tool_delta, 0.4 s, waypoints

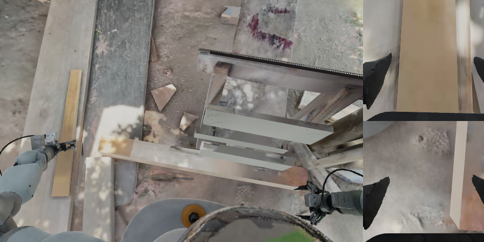R 443 966 32, -41 91 4, 10 0 100, 92. L -585 1145 332, -2 85 53, 100 0 5, 91. Camera 1233, 0 93 36, 100 0 0

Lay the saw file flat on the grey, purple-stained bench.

R500500501500500500501 L499540440489503516460
